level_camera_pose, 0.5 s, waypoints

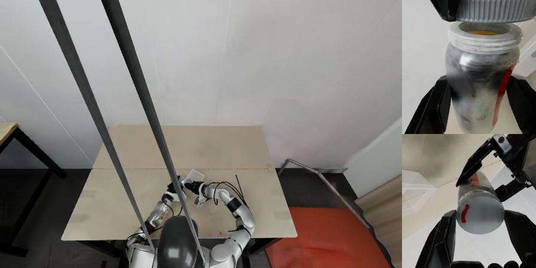R -32 892 433, -73 51 46, -68 -61 -41, 49. L -81 927 472, 46 7 89, 42 86 -29, 51. Camera 1030, 3 75 66, 100 -3 0
R492723358427551546432439459049 L480732368546507589542586471051

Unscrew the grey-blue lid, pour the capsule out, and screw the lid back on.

R490725360428552546431440460007 L480732368546507589542586471011
